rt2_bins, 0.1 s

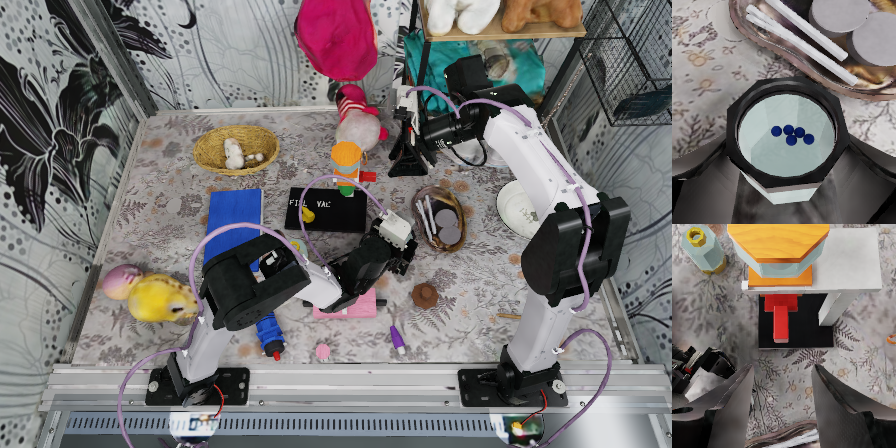R 386 -83 224, 7 85 -52, 100 -8 -1, 40. L 314 -117 30, 75 -61 -25, -63 -78 1, 56. Camera -117 6 852, 50 3 -86, 1 -100 -3

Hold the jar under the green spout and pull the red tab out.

0 128 128 128 128 128 128 143 128 128 128 128 128 128 25
